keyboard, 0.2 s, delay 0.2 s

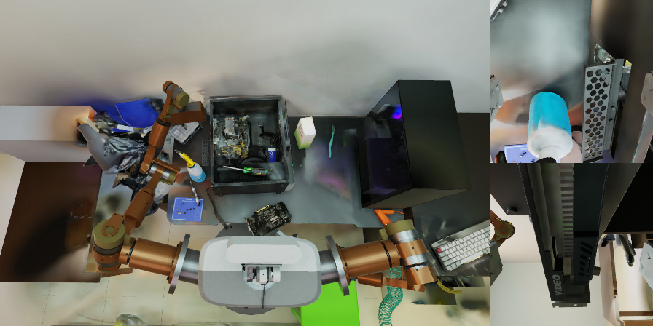R 166 1355 90, -76 1 65, -1 100 -2, 64. L -226 1146 546, 14 99 -7, 99 -14 6, 64. Camera 1373, 0 95 31, 100 0 0

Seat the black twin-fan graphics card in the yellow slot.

R> a4 r1 w1 x1
